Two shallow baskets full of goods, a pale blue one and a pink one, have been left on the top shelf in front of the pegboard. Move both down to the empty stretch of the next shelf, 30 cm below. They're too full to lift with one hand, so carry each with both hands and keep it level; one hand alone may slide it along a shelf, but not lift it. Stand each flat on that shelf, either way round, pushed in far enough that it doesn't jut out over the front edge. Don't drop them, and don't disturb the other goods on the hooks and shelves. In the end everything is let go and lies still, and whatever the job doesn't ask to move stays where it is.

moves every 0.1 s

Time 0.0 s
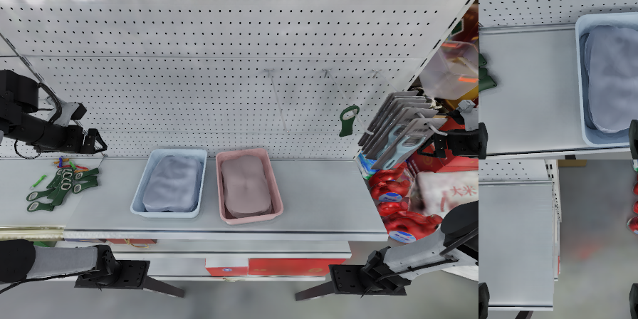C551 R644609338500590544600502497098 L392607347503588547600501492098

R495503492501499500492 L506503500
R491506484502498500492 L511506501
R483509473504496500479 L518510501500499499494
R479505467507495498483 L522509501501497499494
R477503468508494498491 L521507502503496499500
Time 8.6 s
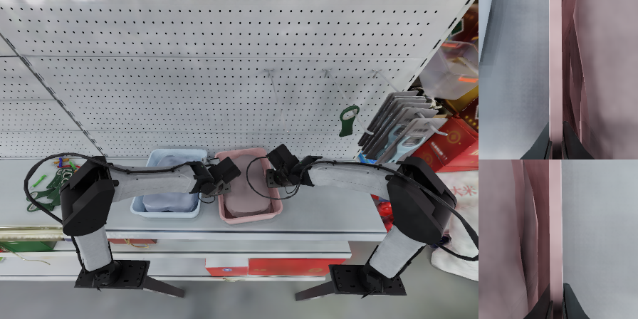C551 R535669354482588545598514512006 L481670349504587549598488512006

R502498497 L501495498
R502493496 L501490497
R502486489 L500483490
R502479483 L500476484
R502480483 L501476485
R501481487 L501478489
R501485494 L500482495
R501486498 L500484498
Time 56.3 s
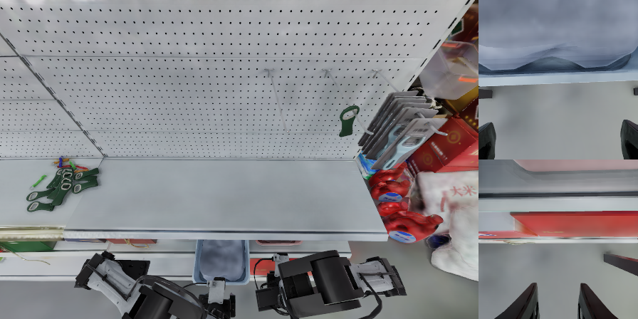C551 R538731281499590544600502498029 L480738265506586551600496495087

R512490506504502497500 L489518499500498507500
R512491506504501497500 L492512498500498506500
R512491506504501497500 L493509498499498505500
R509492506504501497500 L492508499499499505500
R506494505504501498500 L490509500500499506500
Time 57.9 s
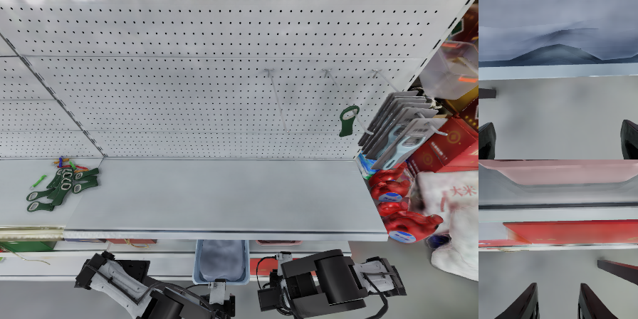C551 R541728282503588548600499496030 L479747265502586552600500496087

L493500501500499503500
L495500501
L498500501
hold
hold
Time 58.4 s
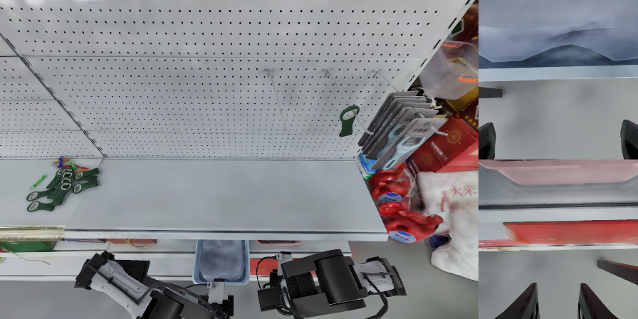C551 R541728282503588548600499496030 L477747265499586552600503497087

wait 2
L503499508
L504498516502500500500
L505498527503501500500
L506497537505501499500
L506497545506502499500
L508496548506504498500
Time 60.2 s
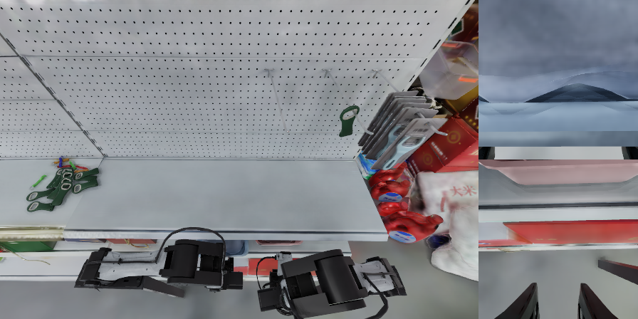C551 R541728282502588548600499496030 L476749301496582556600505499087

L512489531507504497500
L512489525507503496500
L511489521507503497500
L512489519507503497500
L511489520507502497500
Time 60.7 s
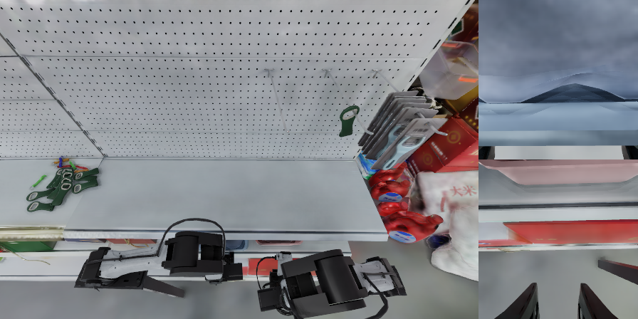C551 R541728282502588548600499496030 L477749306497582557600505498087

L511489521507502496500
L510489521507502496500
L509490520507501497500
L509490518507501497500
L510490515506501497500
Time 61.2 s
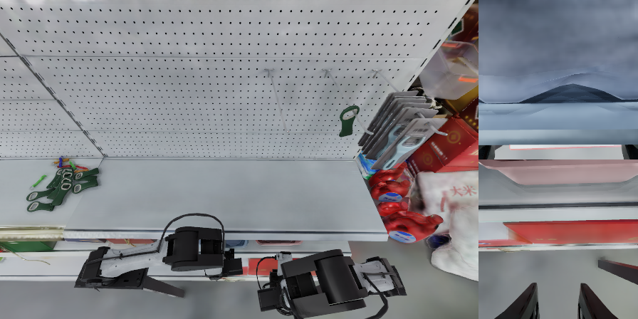C551 R541728282502588548600499496030 L477749310498581558600505497087

L510490513506501497500
L510490512506501497500
L510490511506501497500
L510490511506501497500
L509491510505501497500
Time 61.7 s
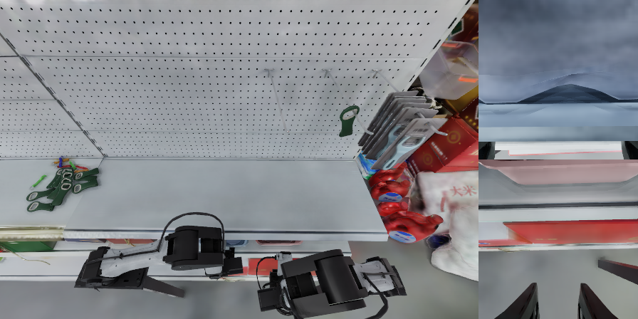C551 R541728282502588548600499496030 L478748311498580560600505496087

L508492507504500497500
L507494504503500497500
L505495502
L504496500
L503497499
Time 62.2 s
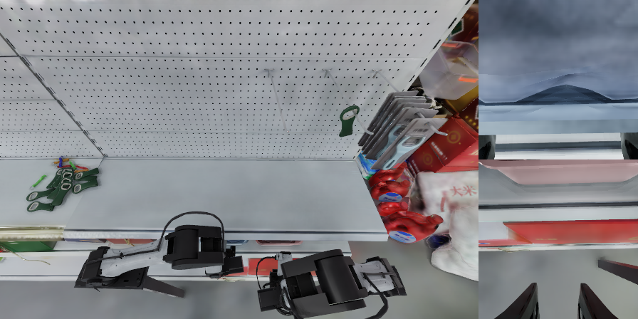C551 R541728282502588548600499496030 L479747313500578563600503496087

L502497499
L501498499
hold
L500501498
L500501498
L500501498
L500501498
L500501498
hold
L500500490497500500500
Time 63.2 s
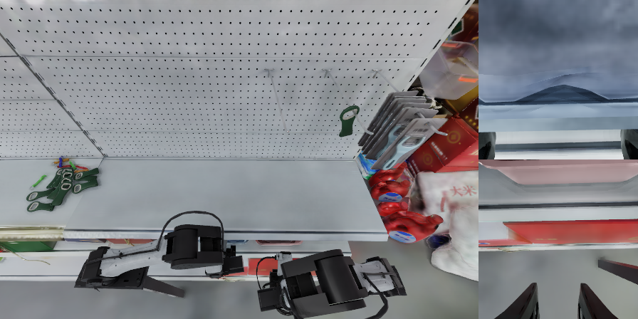C551 R541728282502588548600499496030 L479746313500578563600503496087

L500499480496500500500
L499498467494500500500
L497498455492500501500
L493499456491499502500
L490489458491498503500
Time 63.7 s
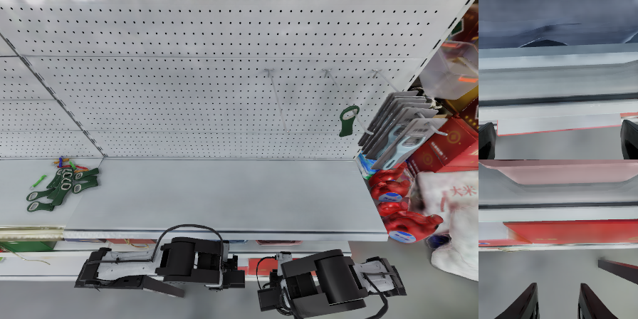C551 R541728282502588548600499496030 L482743300504580560600500493087

L488478459491497503500
L488470469493496503500
L489469477494497503500
L487483488496497505500
L484496494497497506500
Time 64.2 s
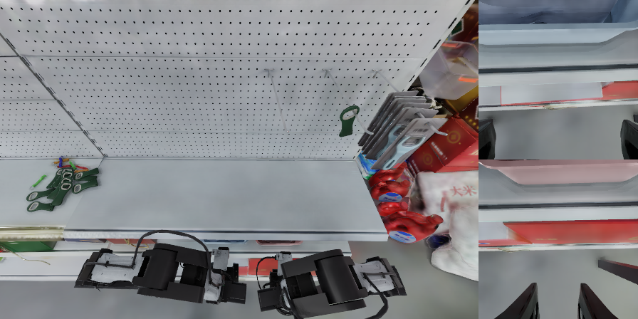C551 R541728282502588548600499496030 L483731291506582556600497494087

L483505497497498507500
L485507497497499506500
L488507497497499505500
L488507497497499505500
L489506497498499504500
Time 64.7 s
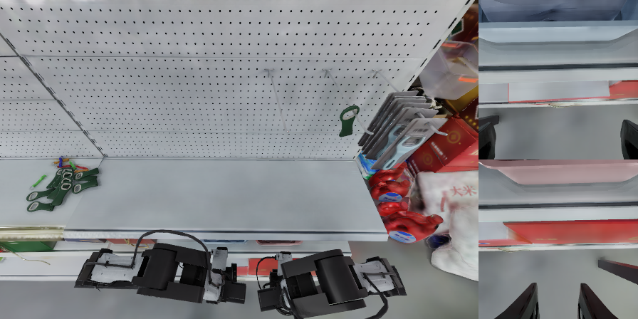C551 R541728282502588548600499496030 L481731291502583555600500496087

L492505498498500503500
L494505499
L495504500
L497503501
L497503501
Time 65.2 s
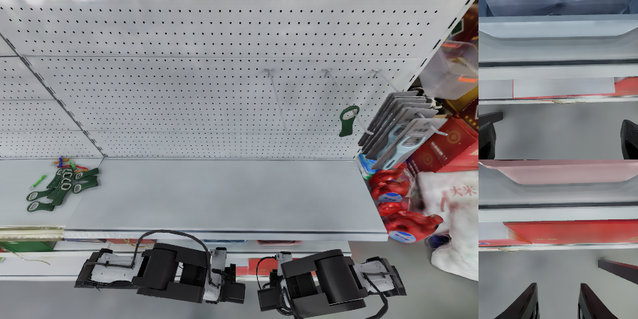C551 R541728282502588548600499496030 L479732290501584554600501496087

L498502501
L499502501
hold
hold
hold
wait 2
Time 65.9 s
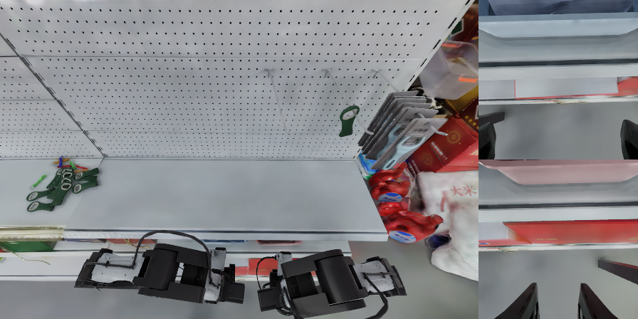C551 R541728282502588548600499496030 L479733290500584554600502496087

hold
hold
hold
hold
hold
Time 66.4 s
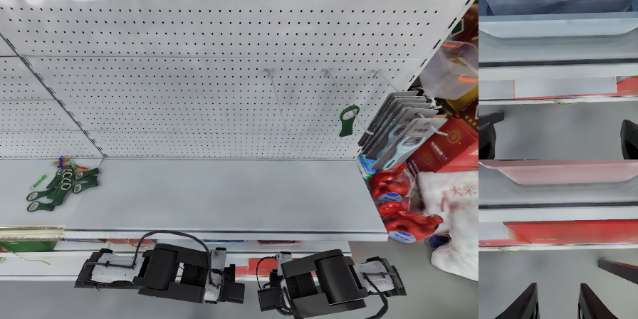C551 R541728282502588548600499496030 L479733290501584554600502496087

hold
hold
hold
hold
hold
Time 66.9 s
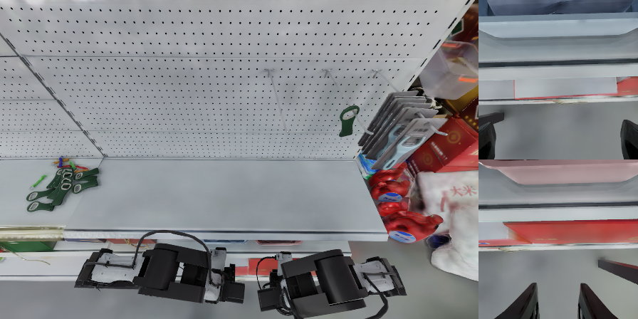C551 R541728282502588548600499496030 L479733290501584554600502496087

done
